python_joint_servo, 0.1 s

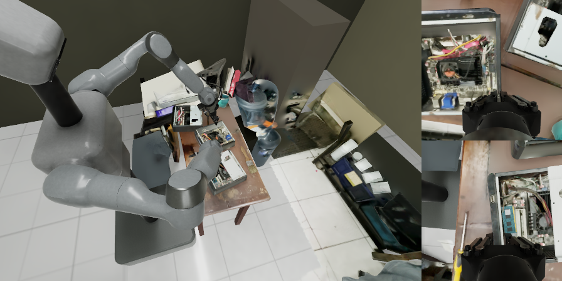R joints 42 61 -103 96 52 -41 -38, 439 -106 51, -2 1 -100, 99 11 -2, 23. L joints -49 -71 136 -77 12 -21 16, 588 284 47, 20 4 -98, -15 99 1, 7. Camera 325 -527 1024, 16 57 -81, 96 -27 0
right.servo_j([0.726, 1.072, -1.795, 1.679, 0.906, -0.721, -0.660])
right.gripper.move(0.023)
left.servo_j([-0.863, -1.236, 2.365, -1.347, 0.201, -0.372, 0.273])
left.gripper.move(0.007)

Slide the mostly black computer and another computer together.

right.servo_j([0.780, 1.153, -1.871, 1.667, 1.066, -0.714, -0.564])
right.gripper.move(0.007)
left.servo_j([-0.868, -1.245, 2.368, -1.349, 0.280, -0.397, 0.213])
left.gripper.move(0.000)
